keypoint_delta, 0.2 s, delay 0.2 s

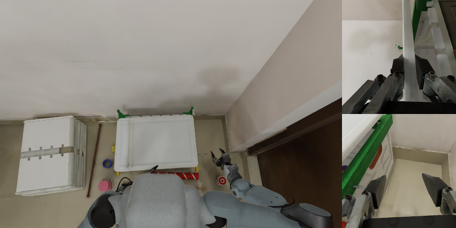R 309 1237 244, -25 57 78, 95 0 31, 60. L -69 1231 141, 74 1 67, 0 100 -1, 15. Camera 1568, 1 93 37, 100 -2 0

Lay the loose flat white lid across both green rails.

R500500500496500499504500502 L500504513501483500501514499
